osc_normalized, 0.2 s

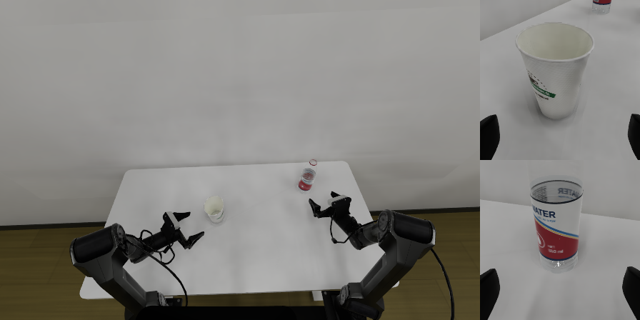R 376 -320 103, 90 28 -33, 29 -96 -1, 99. L 287 218 101, 55 -74 -40, -80 -60 0, 99. Camera -62 19 923, 63 0 -78, -3 -100 -3

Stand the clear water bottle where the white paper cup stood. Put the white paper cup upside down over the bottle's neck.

[0.128, 0.049, -0.087, 0.011, -0.042, 0.004, -1.00, 0.091, -0.068, -0.108, -0.012, -0.009, 0.000, -1.00]
